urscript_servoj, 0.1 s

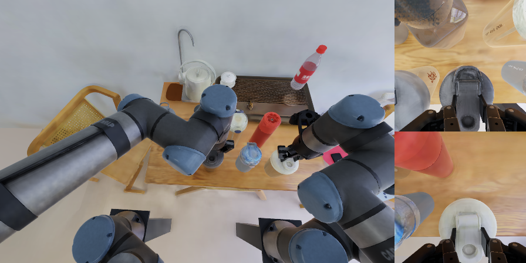R joints -62 -56 -138 -76 90 28, 277 -302 154, 0 0 -100, 0 -100 0, 38. L joints -121 -84 -120 -67 90 -31, 285 -24 165, -1 0 -100, -1 -100 0, 34. Camera 71 -2 752, 45 6 -89, 6 -100 -3
servoj([-1.0808, -0.9812, -2.4112, -1.3216, 1.5773, 0.4906]) # right
rq_move(143) # right
servoj([-2.1114, -1.4598, -2.0883, -1.1727, 1.5712, -0.5377]) # left
rq_move(156) # left

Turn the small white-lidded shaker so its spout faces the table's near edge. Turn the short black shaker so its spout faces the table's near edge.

servoj([-1.0777, -0.9800, -2.4117, -1.3219, 1.5773, 0.4917]) # right
rq_move(214) # right
servoj([-2.1113, -1.4597, -2.0882, -1.1729, 1.5710, -0.5409]) # left
rq_move(215) # left
